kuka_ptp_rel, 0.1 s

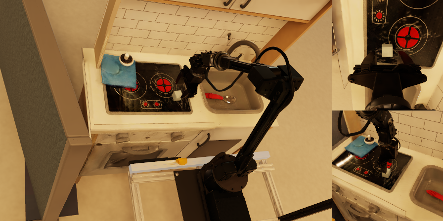R joints 6 16 28 3 43 86, 298 33 125, 1 1 -100, 99 13 1, 44. Camera -213 495 916, 44 -40 -80, -17 -92 36

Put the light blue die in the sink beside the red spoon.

PTP_REL {A1 0.02, A2 1.70, A3 0.24, A4 0.10, A5 -1.84, A6 -0.07}
GRIP(45.3)
